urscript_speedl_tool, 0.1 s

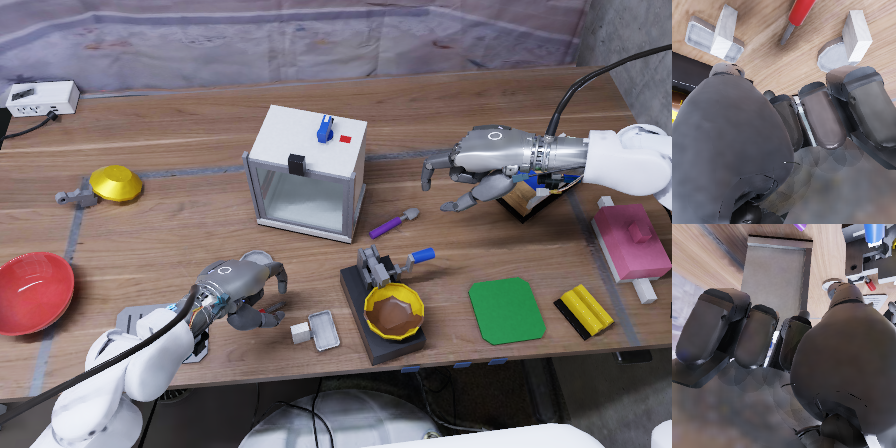R 165 680 486, -50 86 -7, 65 32 -69, 32, tips -33 -136 248, -31 -178 250, -9 -135 152, 11 -139 143, 32 -146 135. L -93 787 345, 43 90 4, 0 -4 100, 33, tips -22 146 241, -21 185 240, 0 141 147, 18 145 139, 35 150 128. Camera 885, 0 84 54, 100 0 0

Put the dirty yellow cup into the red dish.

speedl(in_tool([0.000, 0.000, 0.000, 0.00, 0.00, 0.00]), a=5) # right
rq_move(161) # right
set_thumb([0.000, 0.000, 0.000]) # right
set_index([0.000, 0.000, 0.000]) # right
set_middle([0.000, 0.000, 0.000]) # right
set_ring([0.000, 0.000, 0.000]) # right
set_little([0.000, 0.000, 0.000]) # right
speedl(in_tool([-0.144, 0.054, -0.013, 0.32, 0.11, 0.83]), a=5) # left
rq_move(160) # left
set_thumb([0.000, 0.000, 0.000]) # left
set_index([0.000, 0.000, 0.000]) # left
set_middle([0.000, 0.000, 0.000]) # left
set_ring([0.000, 0.000, 0.000]) # left
set_little([0.000, 0.000, 0.000]) # left
